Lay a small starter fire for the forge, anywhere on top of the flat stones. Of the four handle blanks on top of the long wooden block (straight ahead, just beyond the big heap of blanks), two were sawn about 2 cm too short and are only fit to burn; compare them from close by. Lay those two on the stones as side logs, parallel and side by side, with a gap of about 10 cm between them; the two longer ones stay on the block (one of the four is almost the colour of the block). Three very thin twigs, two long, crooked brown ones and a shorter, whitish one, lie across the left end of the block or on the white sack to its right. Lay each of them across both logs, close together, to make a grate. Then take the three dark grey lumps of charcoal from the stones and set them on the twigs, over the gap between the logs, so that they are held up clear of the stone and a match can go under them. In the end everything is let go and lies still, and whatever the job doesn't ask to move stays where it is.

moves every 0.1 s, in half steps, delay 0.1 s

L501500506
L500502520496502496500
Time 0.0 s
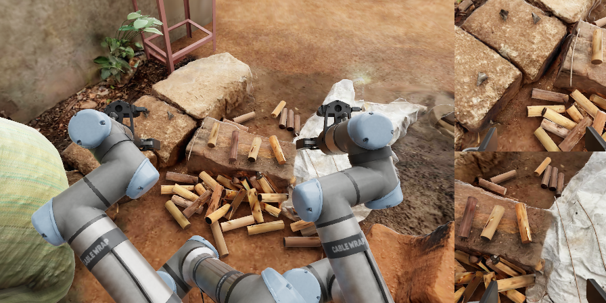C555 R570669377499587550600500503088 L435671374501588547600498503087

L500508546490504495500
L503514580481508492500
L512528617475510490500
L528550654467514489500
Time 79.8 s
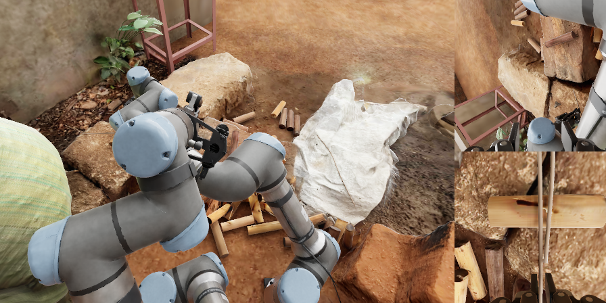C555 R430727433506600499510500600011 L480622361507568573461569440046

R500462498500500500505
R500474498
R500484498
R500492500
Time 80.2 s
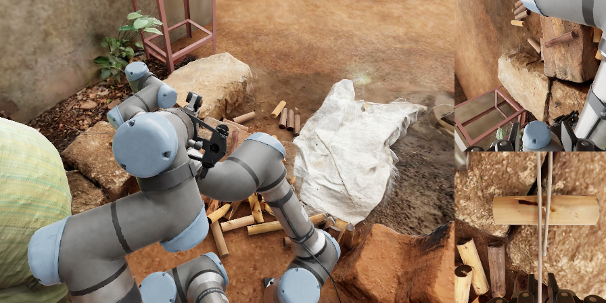C555 R430723432506600499510500600016 L480622361507568573461569440046

R500496500
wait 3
R515500509500502500500
R553504531498510500500
R612510564496520500500
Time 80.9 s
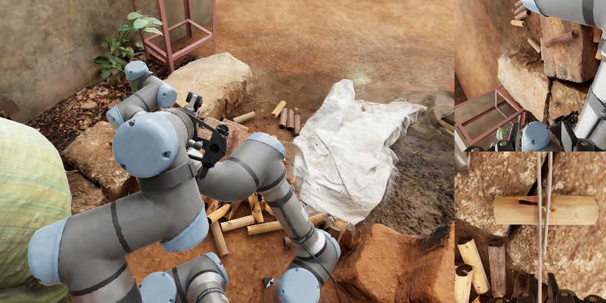C555 R431723433506600499510500600016 L480622361507568573461569440046

R688516600494534501500
R766520627492548503500
R730516606492540503500
R787520611492550503500
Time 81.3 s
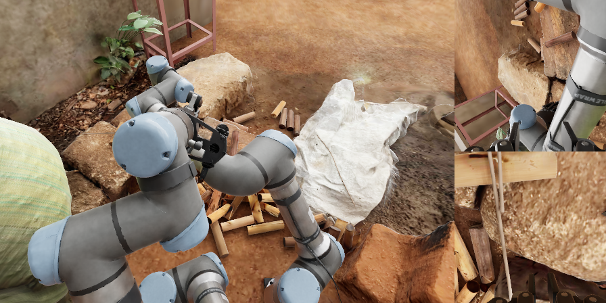C555 R454725445505600495524503597016 L480622361507568573461569440046

R718514577494538503500
R786520579492548503500
R722516557494538503500
R800522554492550505500
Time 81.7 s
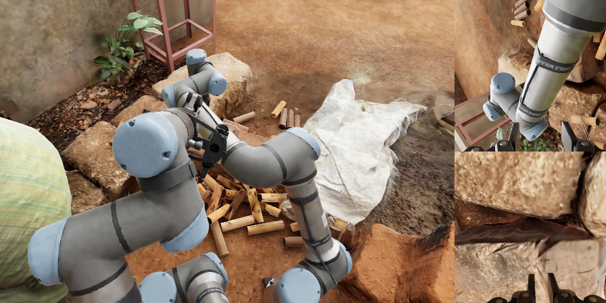C555 R484728456503600491541506591016 L480622361507568573461569440046

R734516537494540505500
R812524526492552505500
R742518515494542505500
R815524496493554507500
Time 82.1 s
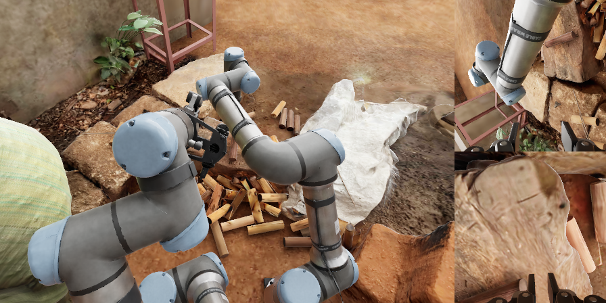C555 R517731461500599488558510581016 L480622361507568573461569440046

R744518490494542505500
R808524466493554507500
R736518467494542505500
R788524440493552507500
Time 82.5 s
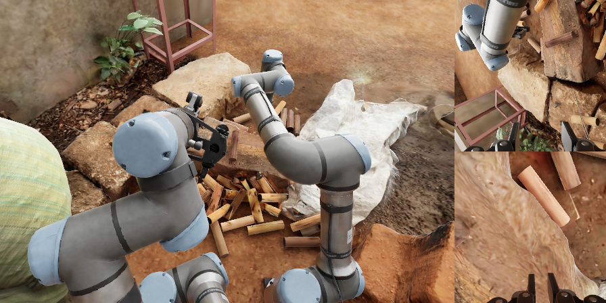C555 R554734458494599485574514566016 L480622361507568573461569440046

R718516448497540506500
R762522420495550507500
R697514434497538506500
R729520407497544506500
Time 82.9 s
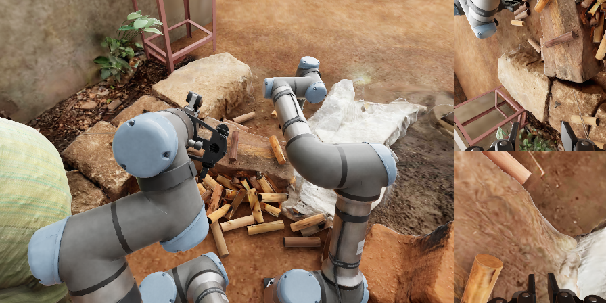C555 R580737452490598485583517552016 L480622361507568573461569440046

R739520388497548508500
R690516405497538506500
R686516397497540506500
R658514404497536506500
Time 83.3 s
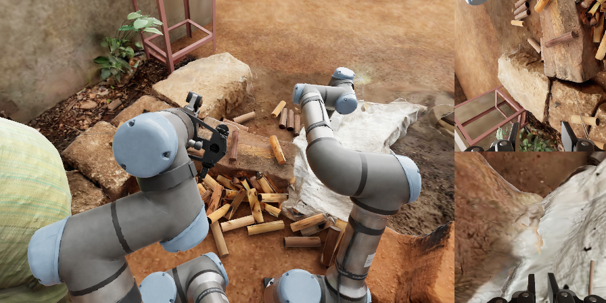C555 R605739440484598485591520537016 L480622361507568573461569440046

R625512419498528504500
R587508442500520502500
R551504463500512502500
R528500479500506502500
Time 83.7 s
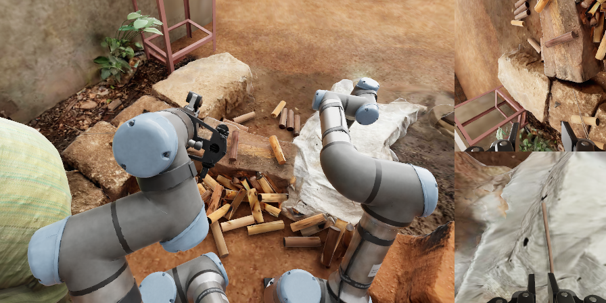C555 R619741431481597486594522526016 L480622361507568573461569440046

R513498489
R506498495
R504498496
R502498498
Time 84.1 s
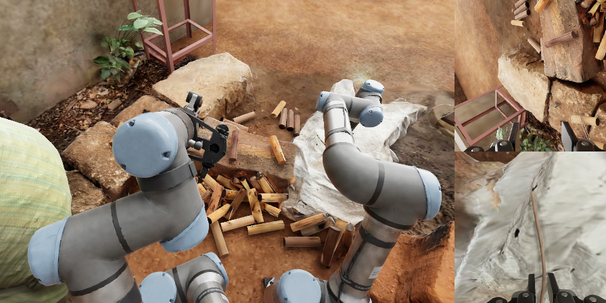C555 R621741430480597486594523525016 L480622361507568573461569440046

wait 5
R500502500
R500508500
R498512500
R498516500
R498518500
R498518500
R498518500
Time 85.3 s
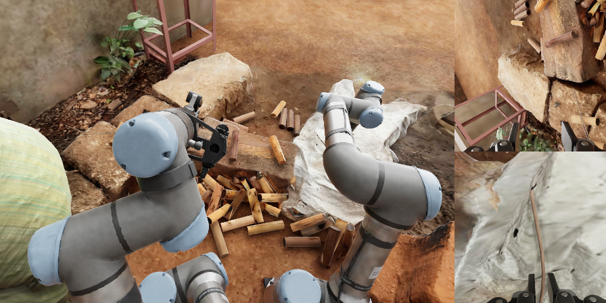C555 R621742430480597487594523525016 L480622361507568573461569440046

R498518500
R498516500
R498516500
R498514500
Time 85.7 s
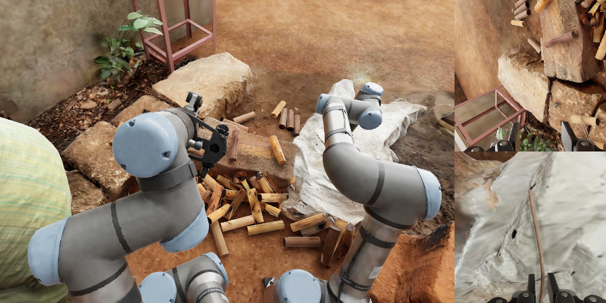C555 R621744430480597487594523525016 L480622361507568573461569440046

R498514500
R498514500
R498514500
R498514500
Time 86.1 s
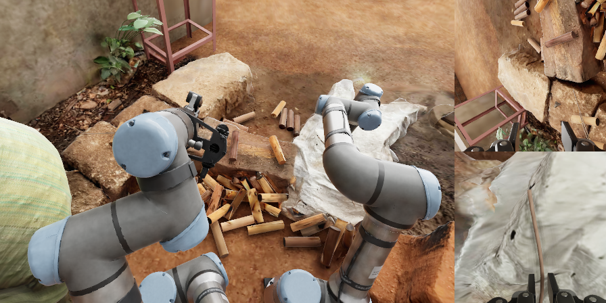C555 R621745430480597487594523525016 L480622361507568573461569440046

R498514500
R498512500
R498512500
R498512500
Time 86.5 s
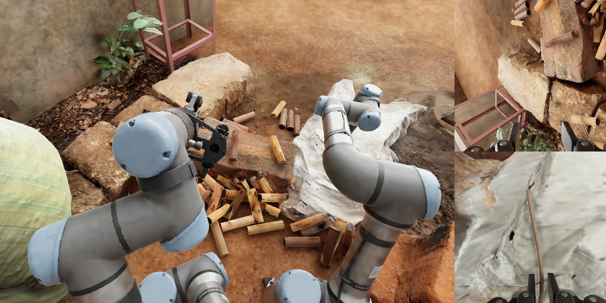C555 R621746430480597487594523525016 L480622361507568573461569440046

R498514500
R498512500
R498512500
R498508500
